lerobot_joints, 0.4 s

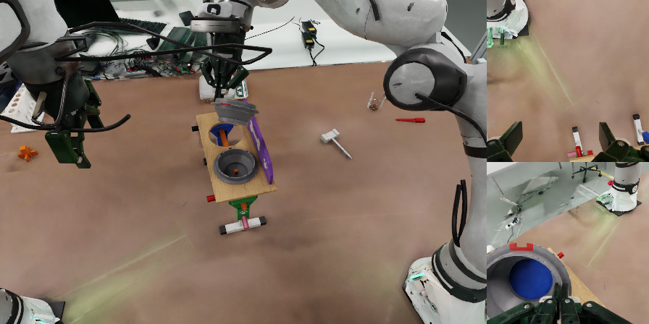R joints 22 47 26 -50 26 72 -99, 402 3 346, -71 26 -65, 47 87 -17, 4. L joints -2 -48 -35 -131 -25 87 -113, 207 246 415, 0 1 -100, 100 -8 0, 88. Camera -202 3 857, 62 -6 -79, -10 -99 0
{"right_j1.pos": 21.6, "right_j2.pos": 47.0, "right_j3.pos": 25.9, "right_j4.pos": -50.0, "right_j5.pos": 25.6, "right_j6.pos": 72.5, "right_j7.pos": -98.6, "right_grip.pos": 4, "left_j1.pos": -1.7, "left_j2.pos": -48.4, "left_j3.pos": -35.5, "left_j4.pos": -130.6, "left_j5.pos": -25.4, "left_j6.pos": 87.0, "left_j7.pos": -112.8, "left_grip.pos": 100}

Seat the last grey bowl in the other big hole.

{"right_j1.pos": 28.5, "right_j2.pos": 43.1, "right_j3.pos": 23.7, "right_j4.pos": -51.4, "right_j5.pos": 11.9, "right_j6.pos": 78.4, "right_j7.pos": -111.2, "right_grip.pos": 1, "left_j1.pos": -1.7, "left_j2.pos": -48.4, "left_j3.pos": -35.5, "left_j4.pos": -130.6, "left_j5.pos": -25.4, "left_j6.pos": 87.0, "left_j7.pos": -112.8, "left_grip.pos": 100}
